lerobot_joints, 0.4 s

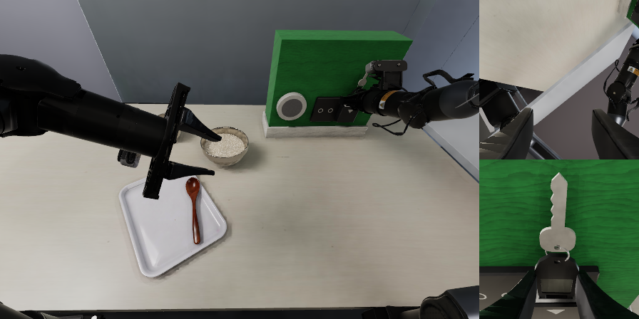R joints -5 111 -63 -39 -20 34, 527 -352 166, 92 3 -39, 1 -100 -4, 31. L joints -23 69 -52 -66 60 -46, 216 45 233, 16 -84 -52, 77 -23 60, 47. Camera -18 -1 459, 70 -2 -71, 0 -100 2
{"right_j1.pos": -4.6, "right_j2.pos": 111.1, "right_j3.pos": -63.5, "right_j4.pos": -38.6, "right_j5.pos": -20.2, "right_j6.pos": 33.9, "right_grip.pos": 32, "left_j1.pos": -23.0, "left_j2.pos": 69.2, "left_j3.pos": -51.9, "left_j4.pos": -66.0, "left_j5.pos": 59.5, "left_j6.pos": -46.3, "left_grip.pos": 49}

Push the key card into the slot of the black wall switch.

{"right_j1.pos": -4.2, "right_j2.pos": 112.9, "right_j3.pos": -63.9, "right_j4.pos": -37.7, "right_j5.pos": -20.0, "right_j6.pos": 32.0, "right_grip.pos": 0, "left_j1.pos": -23.0, "left_j2.pos": 69.2, "left_j3.pos": -51.9, "left_j4.pos": -66.0, "left_j5.pos": 59.5, "left_j6.pos": -46.3, "left_grip.pos": 49}
